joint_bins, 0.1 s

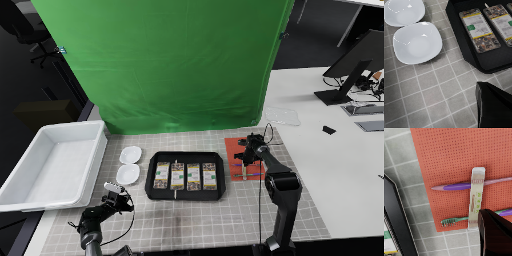R joints 1 115 -88 1 65 11, 406 -287 67, 3 0 -100, -18 -98 -1, 0. L joints 33 56 -27 -47 50 82, 233 307 133, 61 -24 -75, -36 -93 1, 0. Camera -85 2 943, 66 -1 -75, -5 -100 -3

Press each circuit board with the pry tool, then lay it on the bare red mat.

128 128 128 128 128 128 0 128 128 128 128 128 127 0
